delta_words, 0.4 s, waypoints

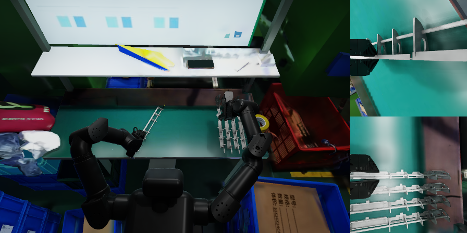R 352 1161 766, 1 94 35, 100 0 -4, 16. L -202 1225 686, 6 74 67, -88 -27 39, 4. Camera 1255, 2 83 56, 100 -2 0

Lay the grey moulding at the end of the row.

R right 0 tipaway 0 open 1 L up 46 tipaway 0 close 4
